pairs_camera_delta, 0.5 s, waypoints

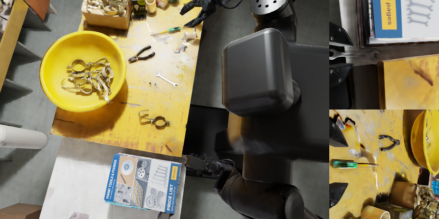R 94 -444 1088, -79 33 52, -27 -94 20, 65. L 120 259 1097, -45 7 89, 25 -95 20, 32. Camera 1047, 0 -21 -98

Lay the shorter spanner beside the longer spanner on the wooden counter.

R: position x=+7 y=-14 z=-37 rotation rx=-0.1 ry=-0.3 rz=+0.6 grip=+38 | L: position x=+0 y=+0 z=+0 grip=-1
